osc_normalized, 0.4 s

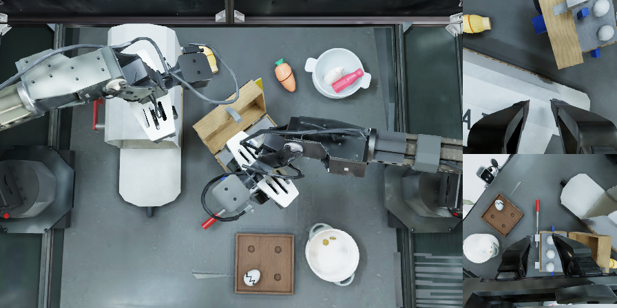R 3 -28 165, -33 33 -88, 76 65 -4, 39. L 146 120 210, -1 -18 -98, -93 -36 8, 22. Camera -8 0 851, 11 -1 -99, 0 -100 1

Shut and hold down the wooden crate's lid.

[-0.156, 0.134, -0.025, -0.239, -0.210, -0.019, -0.12, 0.169, -0.277, -0.117, 0.128, 0.126, 0.236, 0.74]
